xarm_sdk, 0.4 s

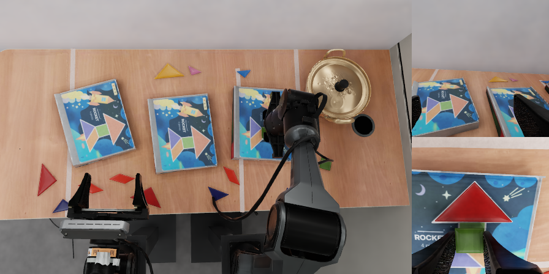R 317 -213 43, -4 0 -100, -100 0 4, 28. L 184 150 157, 98 -2 -20, 0 -100 10, 100. Camera 146 5 853, 19 -7 -98, 1 -100 7
right.set_servo_cartesian([317.4, -212.8, 42.6, 177.9, 0.0, -90.2])
right.set_gripper_position(241)
left.set_servo_cartesian([183.6, 150.0, 156.6, 154.3, -77.3, 24.9])
left.set_gripper_position(850)

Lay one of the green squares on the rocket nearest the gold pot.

right.set_servo_cartesian([315.5, -215.8, 36.8, 177.6, 0.1, -90.1])
right.set_gripper_position(176)
left.set_servo_cartesian([183.6, 150.0, 156.8, 154.1, -77.3, 25.1])
